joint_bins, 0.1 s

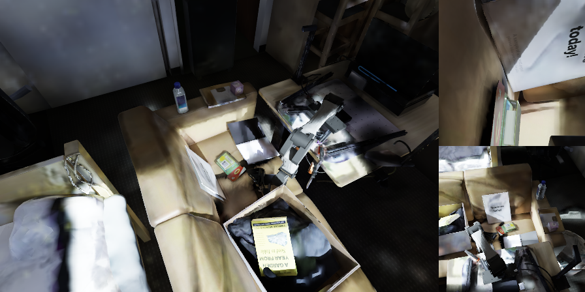R joints 19 186 77 73 55 -60, 394 -38 -258, 70 -63 -33, 25 -22 94, 29. Camera 853 442 877, -29 -51 -81, -87 49 0

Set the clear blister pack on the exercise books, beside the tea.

128 129 130 127 129 129 103
